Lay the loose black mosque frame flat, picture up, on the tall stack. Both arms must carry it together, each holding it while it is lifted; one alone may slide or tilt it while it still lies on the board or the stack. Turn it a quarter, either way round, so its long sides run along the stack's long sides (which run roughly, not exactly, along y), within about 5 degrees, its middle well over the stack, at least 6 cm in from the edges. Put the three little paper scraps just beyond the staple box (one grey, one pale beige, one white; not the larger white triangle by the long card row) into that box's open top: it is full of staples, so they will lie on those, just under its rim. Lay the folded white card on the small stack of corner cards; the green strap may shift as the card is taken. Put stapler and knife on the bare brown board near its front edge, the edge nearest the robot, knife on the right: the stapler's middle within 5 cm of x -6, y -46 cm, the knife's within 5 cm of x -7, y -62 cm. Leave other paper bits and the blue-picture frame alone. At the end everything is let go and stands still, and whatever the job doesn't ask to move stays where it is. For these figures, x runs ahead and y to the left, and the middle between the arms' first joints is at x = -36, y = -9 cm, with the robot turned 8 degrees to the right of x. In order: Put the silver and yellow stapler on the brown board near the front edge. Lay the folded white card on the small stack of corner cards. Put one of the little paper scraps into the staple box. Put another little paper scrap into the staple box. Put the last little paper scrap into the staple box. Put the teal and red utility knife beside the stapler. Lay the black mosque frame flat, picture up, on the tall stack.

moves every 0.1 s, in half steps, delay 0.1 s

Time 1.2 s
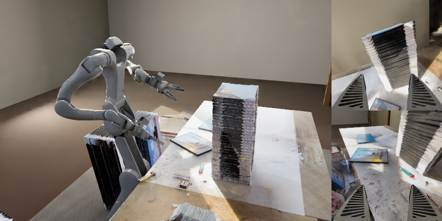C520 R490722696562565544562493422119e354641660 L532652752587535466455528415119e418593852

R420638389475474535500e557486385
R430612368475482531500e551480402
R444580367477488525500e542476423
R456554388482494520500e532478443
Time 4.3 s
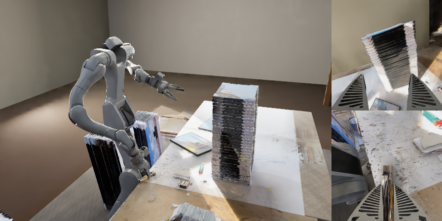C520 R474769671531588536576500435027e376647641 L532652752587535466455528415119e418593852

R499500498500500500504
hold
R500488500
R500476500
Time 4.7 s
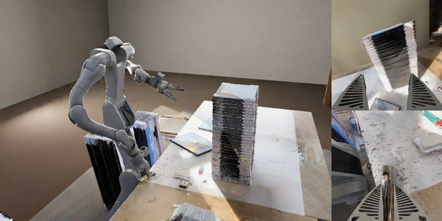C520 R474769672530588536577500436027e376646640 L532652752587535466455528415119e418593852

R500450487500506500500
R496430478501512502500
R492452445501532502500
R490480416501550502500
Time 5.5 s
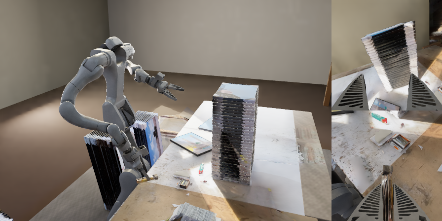C520 R476756643545588514533498406027e365644646 L532652752587535466455528415119e418593852

R490510393503572501500
R491510397504570500500
R498528420504554500500
R506546440504538499500
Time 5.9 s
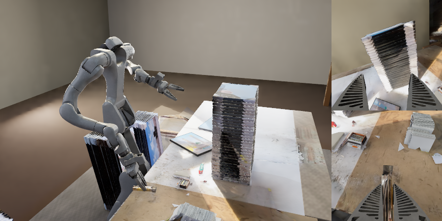C520 R473759619546589491485498401027e366649660 L532652752587535466455528415119e418593852

R508544469504520499500
R510530488501508497500
R510520498
R507516502
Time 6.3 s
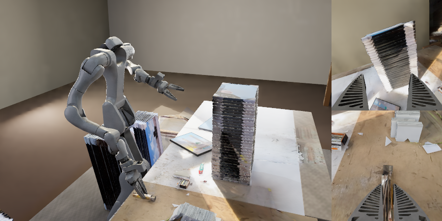C520 R473767614544589487472500404027e373653664 L532652752587535466455528415119e418593852

R507510497
R507506497
R506502500
R506500500
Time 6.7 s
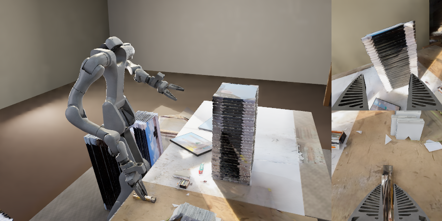C520 R473769613544589487472500404027e374653664 L532652752587535466455528415119e418593852

R506500500
R504500500
R504498500
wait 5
R500500500500500500520
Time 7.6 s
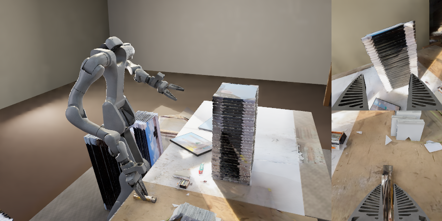C520 R474769613545588487472500404027e374653664 L532652752587535466455528415119e418593852

R500500500500500500520
R500486500500500500513
R498474501
R498452488500504500500
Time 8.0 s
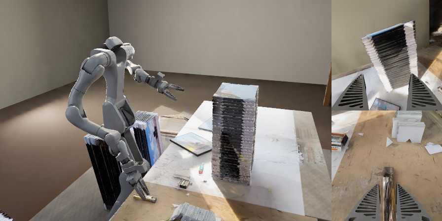C520 R475767614545588487473500404044e374653664 L532652752587535466455528415119e418593852

R495436476499506498500
R511458445498510494500
R522492417498516494500
R540504391497520491500
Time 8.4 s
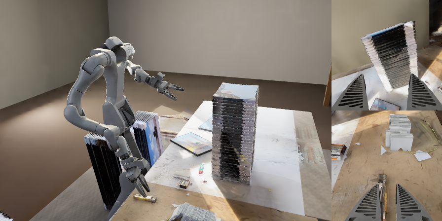C520 R476758606546587483468499405044e374653663 L532652752587535466455528415119e418593852

R553506380495522487500
R554508375495524487500
R556508375496524489500
R549506386496520489500
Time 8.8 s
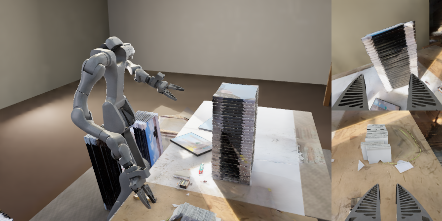C520 R485761583549583473454499411044e387656658 L532652752587535466455528415119e418593852

R544502396496518489500
R528500427497512493500
R520496450498508494500
R507498472
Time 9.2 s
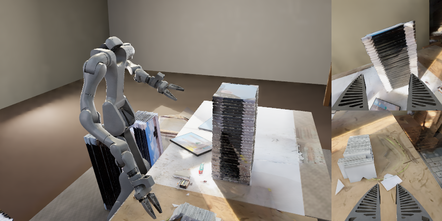C520 R493762566551579467446500416044e400656653 L532652752587535466455528415119e418593852

R500498487
R497498493
R495498493
R495498493
R495498493
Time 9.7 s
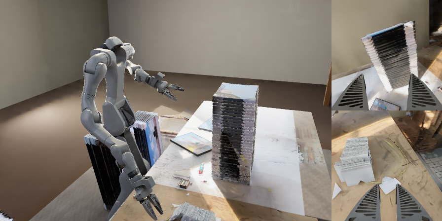C520 R494762564552579466445500417044e402656652 L532652752587535466455528415119e418593852

R497500497
R497500497
hold
hold
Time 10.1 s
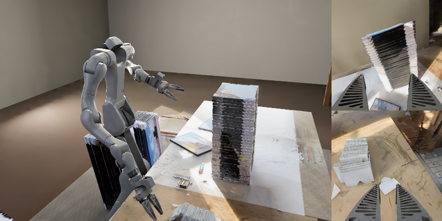C520 R494762564551579466444500417044e402656652 L532652752587535466455528415119e418593852

hold
hold
R508510493501500502460
R516518486501502502460
R530518483499500498475
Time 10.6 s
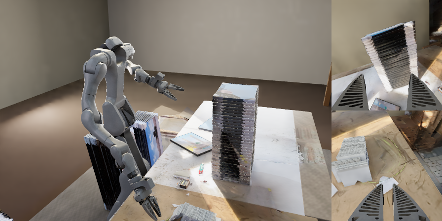C520 R493763562550579465444500417013e404656651 L532652752587535466455528415119e418593852

R534520483
R529516485
R526510488
R518510496
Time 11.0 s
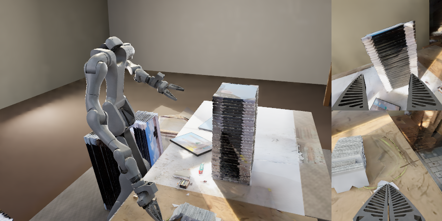C520 R497767559551579465443500418000e412654648 L532652752587535466455528415119e418593852

R511510500
R506510504
R505510507
R502510510
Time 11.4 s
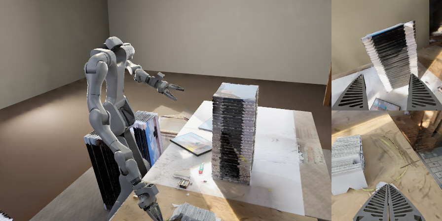C520 R498769558551579465443500418000e416653647 L532652752587535466455528415119e418593852

R500510511
R502508510
R502508510
R500506511
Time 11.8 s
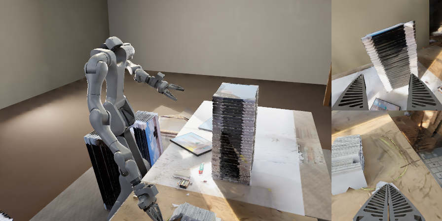C520 R498770558551578465443500418000e416653647 L532652752587535466455528415119e418593852

R500506511
R500506511
R499508509
R498506507
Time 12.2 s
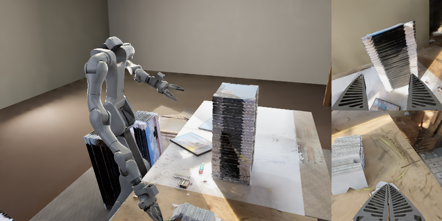C520 R498770558552578465444500417000e416653647 L532652752587535466455528415119e418593852

R498506507
R498506507
R498506507
R498506507
R498506507
R498506507
R498506507
R498506507
R498506507
R490510512501502502500
R481514518
R474514529503504503500
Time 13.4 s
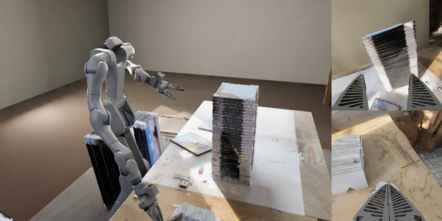C520 R498770558551578464443499418000e415653648 L532652752587535466455528415119e418593852

R468516533504508505500
R463514539506508504500
R460514543505508502500
R457514544505510502500
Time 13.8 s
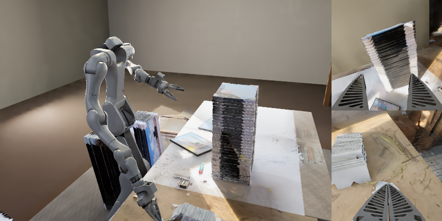C520 R495770563549578462440499420000e410656653 L532652752587535466455528415119e418593852

R457514546506510504500
R459512545506508504500
R462510542505508502500
R470508533505506502500
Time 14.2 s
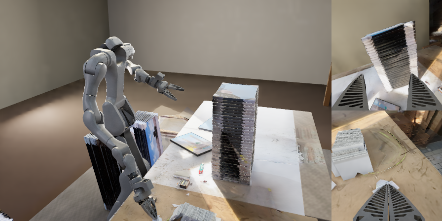C520 R489770570546579460436499423000e403658659 L532652752587535466455528415119e418593852

R479506523503504503500
R487498511
R493490505
R496480501503502501531
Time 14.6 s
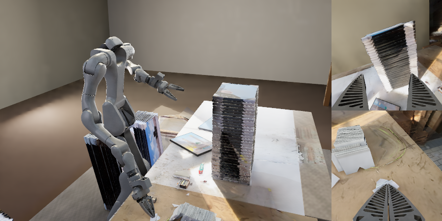C520 R486770573544581461435499424000e400658662 L532652752587535466455528415119e418593852

R499470498502500499531
R503476497509478512540
R503486497514456525529
R511484483514446531535
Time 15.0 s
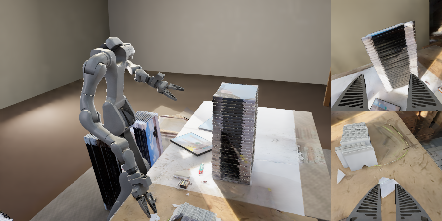C520 R486767576542585470443499418044e400657656 L532652752587535466455528415119e418593852

R510484469512446532523
R511480460508462522517
R514474456503476514509
R514482475500488504505
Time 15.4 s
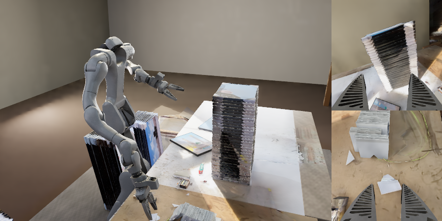C520 R486767575531595492474500403076e409649637 L532652752587535466455528415119e418593852

R515486482
R506494493
R505496496
R505496496
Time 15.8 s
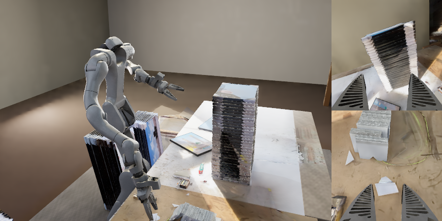C520 R487766573530595493477500403078e412647634 L532652752587535466455528415119e418593852

R505496496
R503496497
R504498499
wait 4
R503504501500498500500
R507508502500496500500
R509516507501492502500
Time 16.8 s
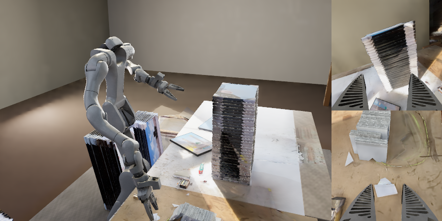C520 R488766573530595492478499402078e412647634 L532652752587535466455528415119e418593852

R512518508501492502500
R513514506502494499495
R510512505502494499495
R505512502
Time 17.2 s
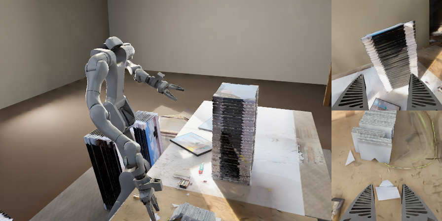C520 R490769574530595495483500401075e416647634 L532652752587535466455528415119e418593852

R503510501
R499510503
R498508505
R498506505
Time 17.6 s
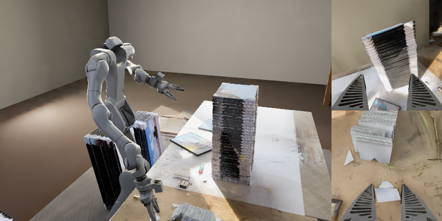C520 R491770573531595495484500401074e419646634 L532652752587535466455528415119e418593852

R497504503
R497504503498498501495
R497504503500498500495
R494504502501500502495
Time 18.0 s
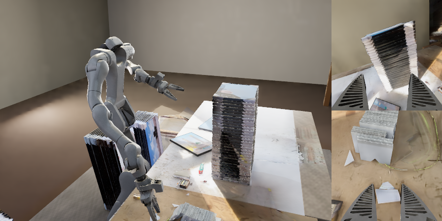C520 R492770574531595495484500401070e419646634 L532652752587535466455528415119e418593852

R494504502501500502495
R500500500500500500495
R500500500500500500495
R500500500500500500495
